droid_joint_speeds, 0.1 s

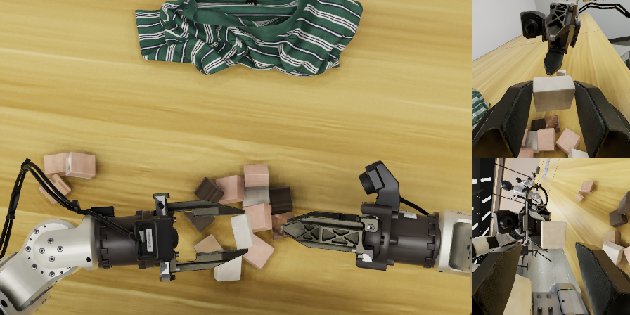R joints -21 -31 8 15 43 73 71, 237 -56 167, 0 99 -16, 35 -15 -92, 47. L joints -5 41 -41 6 -23 -31 -39, 223 3 160, 25 -97 -7, -95 -23 -23, 35. Camera 93 -19 774, 32 5 -95, 16 -99 0

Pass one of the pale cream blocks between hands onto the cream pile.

[-0.05, 0.00, 0.13, 0.06, 0.00, 0.04, 0.06, 0.43, 0.01, -0.11, 0.02, 0.21, -0.02, -0.29, -0.12, 1.00]
